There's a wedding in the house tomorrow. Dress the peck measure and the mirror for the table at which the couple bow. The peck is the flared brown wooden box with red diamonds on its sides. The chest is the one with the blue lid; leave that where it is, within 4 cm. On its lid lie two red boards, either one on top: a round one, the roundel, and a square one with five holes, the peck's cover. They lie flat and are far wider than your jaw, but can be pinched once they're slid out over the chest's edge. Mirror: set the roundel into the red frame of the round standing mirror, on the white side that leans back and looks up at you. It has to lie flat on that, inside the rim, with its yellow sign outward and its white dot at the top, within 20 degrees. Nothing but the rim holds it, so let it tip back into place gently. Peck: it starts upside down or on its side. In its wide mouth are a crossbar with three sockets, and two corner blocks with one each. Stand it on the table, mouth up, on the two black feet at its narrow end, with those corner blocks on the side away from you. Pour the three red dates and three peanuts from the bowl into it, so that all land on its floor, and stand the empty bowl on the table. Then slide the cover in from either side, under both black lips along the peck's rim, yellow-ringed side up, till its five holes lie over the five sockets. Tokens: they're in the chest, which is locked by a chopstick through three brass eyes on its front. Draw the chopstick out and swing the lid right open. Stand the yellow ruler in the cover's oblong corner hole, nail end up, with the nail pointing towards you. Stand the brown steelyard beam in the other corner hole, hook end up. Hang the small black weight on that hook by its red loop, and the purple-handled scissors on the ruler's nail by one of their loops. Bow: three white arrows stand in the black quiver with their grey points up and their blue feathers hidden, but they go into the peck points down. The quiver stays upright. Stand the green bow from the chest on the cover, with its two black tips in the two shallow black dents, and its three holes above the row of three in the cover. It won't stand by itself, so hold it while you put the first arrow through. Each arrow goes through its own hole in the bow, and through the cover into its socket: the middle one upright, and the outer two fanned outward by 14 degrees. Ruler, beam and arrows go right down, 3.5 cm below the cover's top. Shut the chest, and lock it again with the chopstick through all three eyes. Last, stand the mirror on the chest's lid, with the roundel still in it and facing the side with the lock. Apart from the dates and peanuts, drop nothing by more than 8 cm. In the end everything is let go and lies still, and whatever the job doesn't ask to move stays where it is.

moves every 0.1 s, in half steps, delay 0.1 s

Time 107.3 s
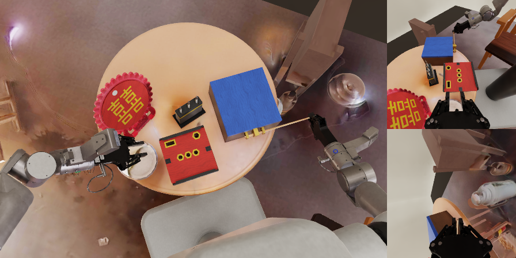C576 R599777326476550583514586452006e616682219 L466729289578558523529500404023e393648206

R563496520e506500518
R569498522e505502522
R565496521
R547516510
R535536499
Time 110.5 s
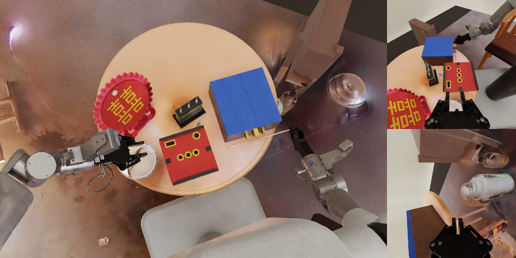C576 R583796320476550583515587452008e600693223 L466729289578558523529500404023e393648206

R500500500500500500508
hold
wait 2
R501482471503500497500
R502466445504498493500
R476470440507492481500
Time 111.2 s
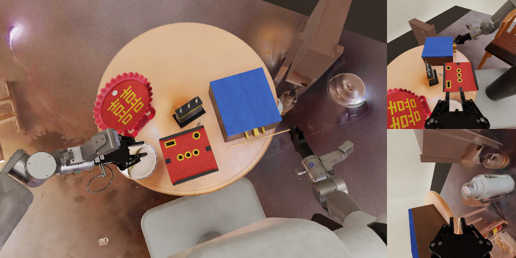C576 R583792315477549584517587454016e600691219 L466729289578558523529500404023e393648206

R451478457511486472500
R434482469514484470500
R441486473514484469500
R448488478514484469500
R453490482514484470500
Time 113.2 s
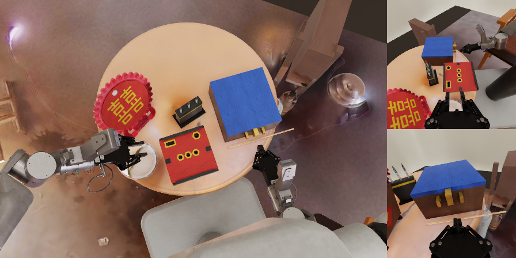C576 R552784302475531592597510523000e593693215 L466729289578558523529500404023e393648206

R482498520508490477500
R481494543505496489500e486510515
R482498553
R491482543
R496470524
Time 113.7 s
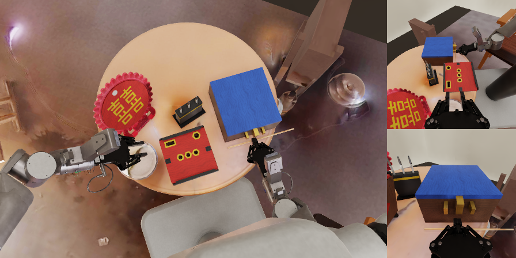C576 R548784309474532591596500527000e592694217 L466729289578558523529500404023e393648206

R501454504
R504442499
R501416504
R499400510
R497392522
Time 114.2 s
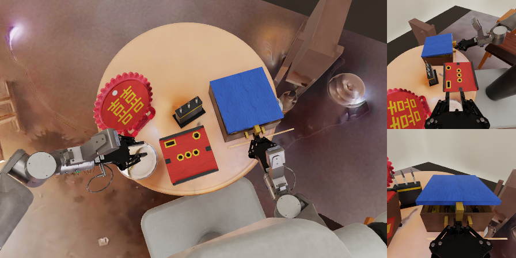C576 R548769310475533591596500527000e601689212 L466729289578558523529500404023e393648206

R495392528
R490396539
R489398545
R486402556
R484406562e504500507
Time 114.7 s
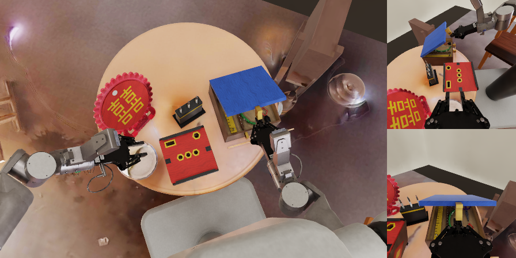C576 R546746319474533591596500527000e608684209 L466729289578558523529500404023e393648206

R482412572e494512515
R480416578
R480430578
R481440574
R484454562
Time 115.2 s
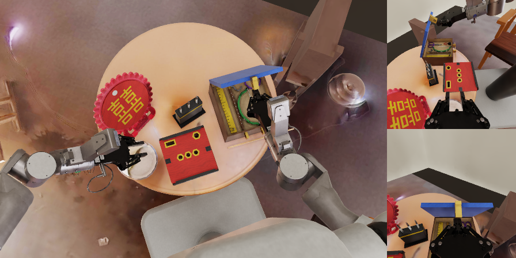C576 R542732333475533591596500527000e607686214 L466729289578558523529500404023e393648206

R484458564
R480462569
R481466565
R484474564
R485482560
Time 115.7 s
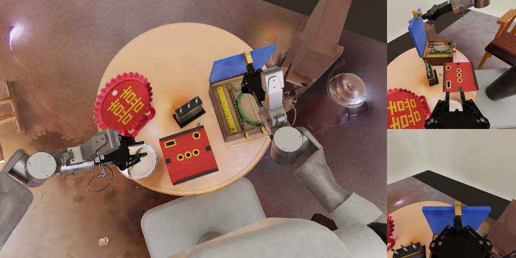C576 R537725349474532591596500527000e602692225 L466729289578558523529500404023e393648206

R486486554
R489488543
R493492527
R495496521
R493498521
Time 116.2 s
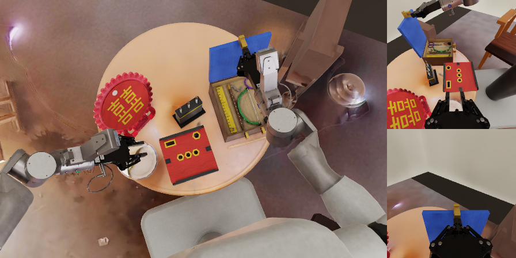C576 R535723358475531592596500527000e598694232 L466729289578558523529500404023e393648206

R493498519
R495498513
R495498511
R495500513
R495500513
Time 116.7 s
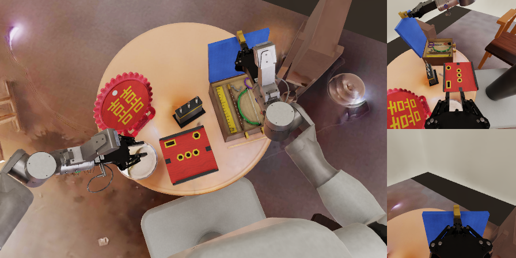C576 R534723362475531592596500527000e597695235 L466729289578558523529500404023e393648206

R495500513
R497500512
R499498506
R500498502
hold
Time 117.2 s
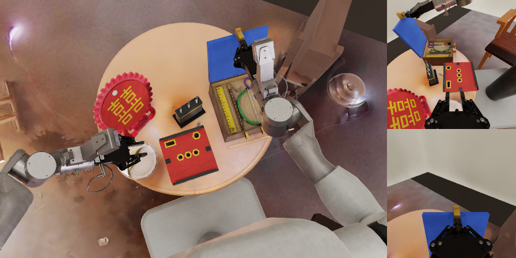C576 R533723364474531592596500527000e596695237 L466729289578558523529500404023e393648206

hold
R511500474496500499500
R524500446490500498500
R529502435488500499500
R532516438482500498500
R536530439474500496500
R534526449476500496500
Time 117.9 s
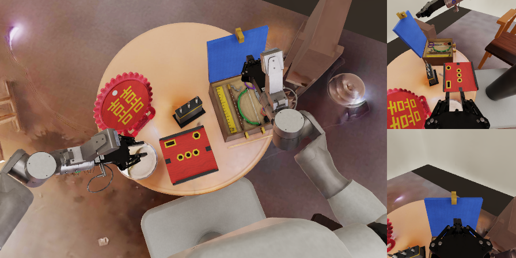C576 R539727350475545586596502527000e602692228 L466729289578558523529500404023e393648206

R531526450475500494500
R530534446471500493500
R520520462481500495500
R516524463479500495514
R516538453469500492510
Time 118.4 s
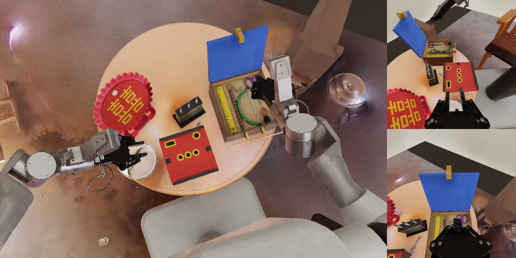C576 R545733339477562575596503527001e605690224 L466729289578558523529500404023e393648206

R515546450468500490518
R511542457471500491510
R507530473481500493507
R507528481487500495500
R507530481489500495500
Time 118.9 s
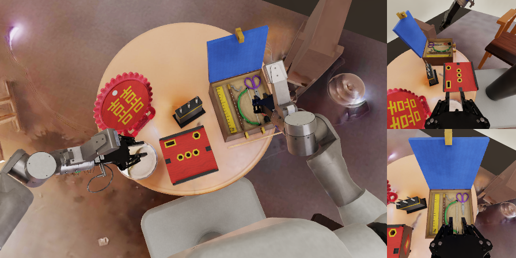C576 R548744329483580557596502527020e603691223 L466729289578558523529500404023e393648206

R506528483489500495500
R504524484491500496500
R503518488493500496500e512496511
R502516490494500499500e515494512
R505512495497498497500
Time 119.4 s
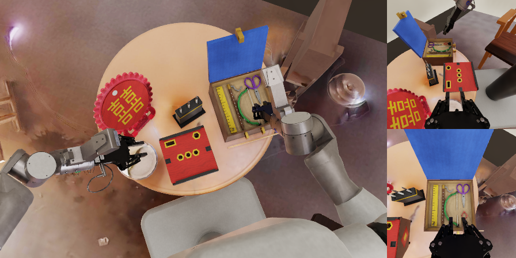C576 R549749325485585551596501527020e603692225 L466729289578558523529500404023e393648206

R504512493497500497500
R502512492497500497500
R502512492494500499500e510496511
R501510494e515494514
R504504499
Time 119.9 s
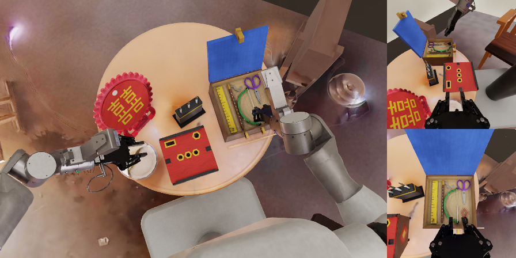C576 R550752323486587548596500527020e604691226 L466729289578558523529500404023e393648206

hold
hold
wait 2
R483518518498500500500
R466534537496500499500
R460534544497500497500
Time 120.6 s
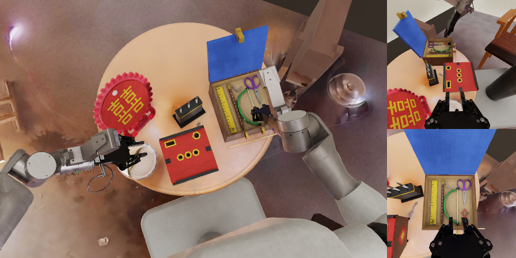C576 R547756326487588546596500527020e603692231 L466729289578558523529500404023e393648206

R460532545497500497500
R458534545496500499500e465512563
R460532544496500499500e472506563
R478518530
R481512524
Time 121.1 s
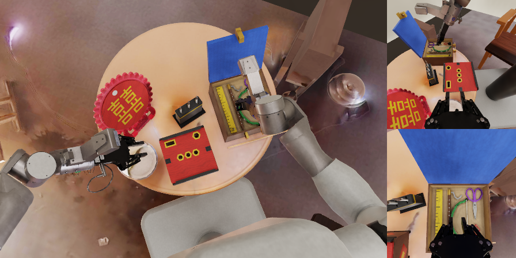C576 R539763335488589544596499527020e594696243 L466729289578558523529500404023e393648206

R480516522498500500500
R478516521
R483512518
R486510515498500500500e495496528
R489508512e499494527
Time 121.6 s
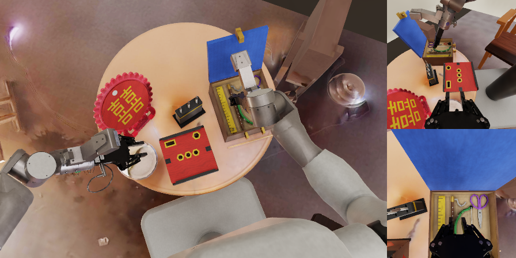C576 R535767339488590542596500527020e591696248 L466729289578558523529500404023e393648206

R492504515
R493506511
R492506508
R490506508
R492504508
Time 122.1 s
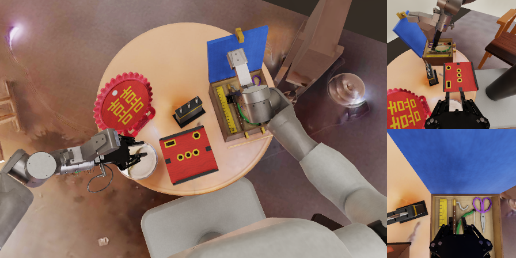C576 R533769341489590542596499527020e590695252 L466729289578558523529500404023e393648206

R495500505
Re504496509
Re504496509
hold
hold
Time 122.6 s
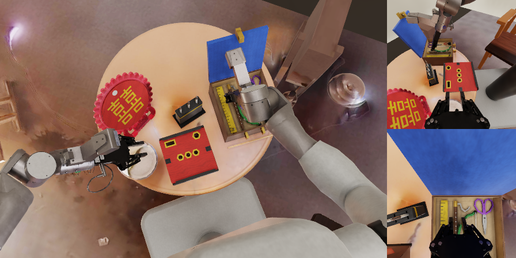C576 R532769342489590542596499527020e590695254 L466729289578558523529500404023e393648206

hold
R500516500498500500495
R502532499498500500495
R502530499
R500524498
R498520500
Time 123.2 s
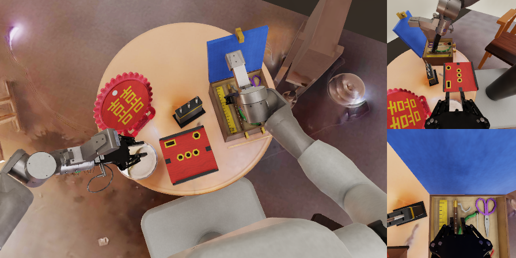C576 R533774342489590541596499527015e589695255 L466729289578558523529500404023e393648206

R499520498
R498518500
R500514500
R500514500
R500514500
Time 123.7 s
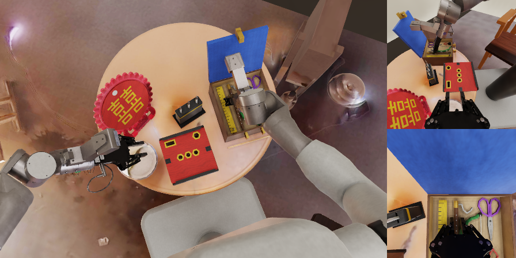C576 R533778342489590541596499527015e588695255 L466729289578558523529500404023e393648206

R498512500
R498508500
R498504500
R499504498500500500485
R499504498500500500485
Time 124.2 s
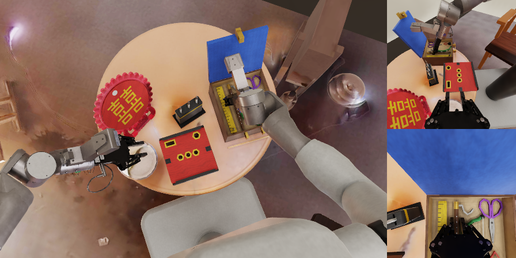C576 R532779342489590542596499527010e588695256 L466729289578558523529500404023e393648206

R499504498500500500491
R501504496500500500491
R501504496498500500491
R499504496
R499504496
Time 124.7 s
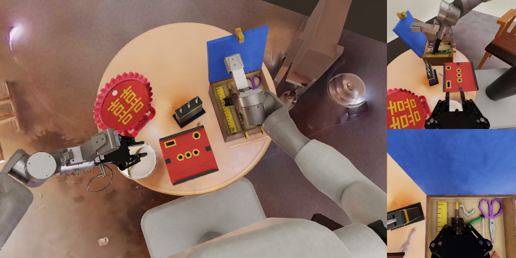C576 R532779342489590542596499527010e588695256 L466729289578558523529500404023e393648207

R501504496
R501504496
R501504496
R501504496
R501504496
R501502496
R501502496
R501502496
R501502496
R501502496
R501502496
R501476496 L531498502493506488500
R500450498 L561498505487510478500
R496456509 L546500505491508485500
R495452511505500503491 L546502505491508485500
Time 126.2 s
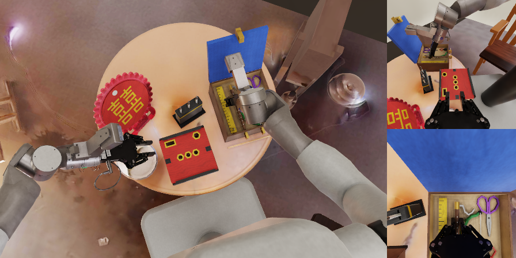C576 R532774341489591540596499527010e589695254 L474729290584551516524492403023e395652212

R497440505 L560498507487510478500
R498450510 L548500504492508483500
R484456492515496512491 L546502505491508485500
R474450471526492519491 L560498507487510478500
R484466475517494513491 L548498504491508485500
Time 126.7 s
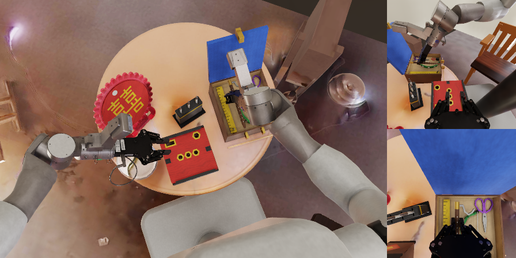C576 R530763339482586548595504530010e594694249 L487727291593537505513479403023e401658221

R483470471517492513491 L546502505491508485505
R472454470526492519491 L560500507487510478505e546546537
R481468470517494513491 L548502504491508485500e536536528
R481470468517492513491 L518504502497500495500
R474454471528490519491
